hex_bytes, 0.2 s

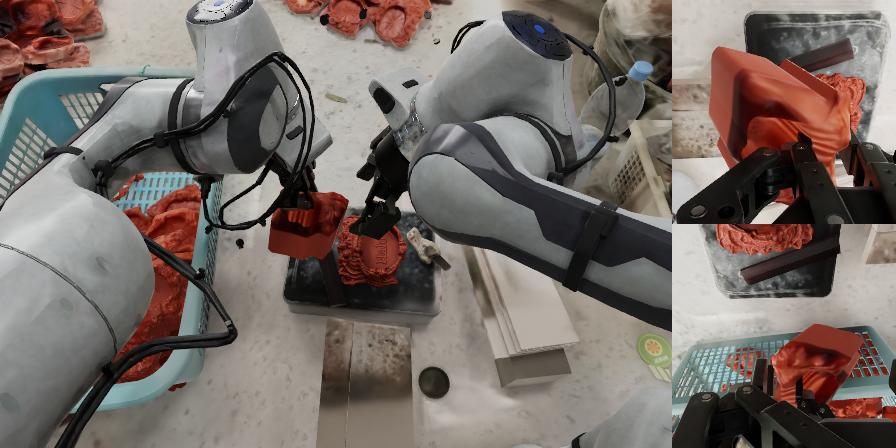R 33 595 358, -41 91 5, -13 0 -99, 88. L -42 644 397, 21 98 -5, 12 3 99, 25. Camera 954, 0 88 48, 100 0 0

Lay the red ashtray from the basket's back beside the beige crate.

805800803800800800012800800800800800800FFF
